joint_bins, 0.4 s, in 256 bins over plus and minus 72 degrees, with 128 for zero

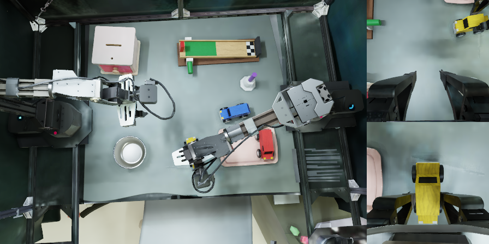R joints 19 29 -10 1 72 -81, -155 -19 59, 1 -3 -100, -18 98 -3, 36. L joints -2 -21 30 1 55 -4, -4 139 194, -1 -43 -90, -100 0 1, 37. Camera -213 25 1029, 18 -1 -98, -6 -100 0

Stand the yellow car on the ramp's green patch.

116 109 144 130 134 142 0 128 128 128 128 128 128 163
